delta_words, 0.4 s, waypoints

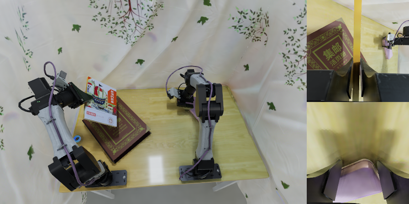R 176 892 584, -29 96 0, -1 0 100, 70. L -317 623 457, 35 52 78, 78 -62 6, 11. Camera 908, -2 83 56, 100 3 0

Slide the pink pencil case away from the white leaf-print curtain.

R right 62 up 10 near 27 tipaway 1 cw 3 tipright 2 open 1 L right 0 tipaway 0 close 11
